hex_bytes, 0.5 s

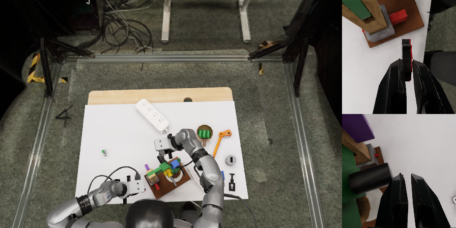R -53 1036 252, -62 77 -16, -23 2 97, 8. L -149 1063 93, 46 89 6, 15 -1 -99, 10. Camera 1196, -1 92 38, 100 1 0

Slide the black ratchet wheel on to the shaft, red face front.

803801805800800800E8EB2893E88E89C98F69AFFF
